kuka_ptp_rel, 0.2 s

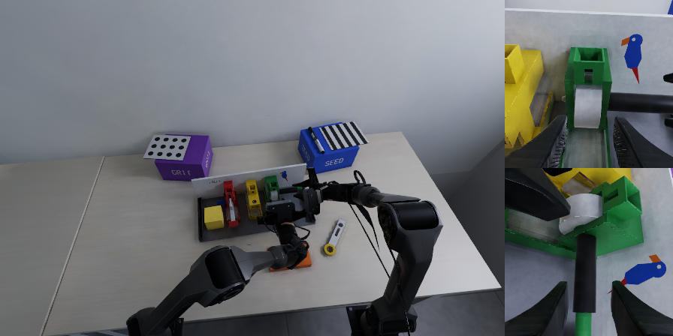R joints 0 114 -57 -87 -44 -10, 423 -148 87, 47 69 -55, 71 8 70, 34. L joints -67 136 -86 -93 -63 49, 374 -72 87, 94 8 -33, 10 -100 2, 38. Camera -77 17 874, 62 -1 -79, -6 -100 -3

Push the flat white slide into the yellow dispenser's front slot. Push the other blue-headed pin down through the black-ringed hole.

R: PTP_REL {A1 -0.32, A2 -0.51, A3 0.34, A4 -0.43, A5 -0.20, A6 0.24}
R: GRIP(34.8)
L: PTP_REL {A1 -0.40, A2 -0.31, A3 0.32, A4 -0.27, A5 -0.29, A6 -0.03}
L: GRIP(38.2)
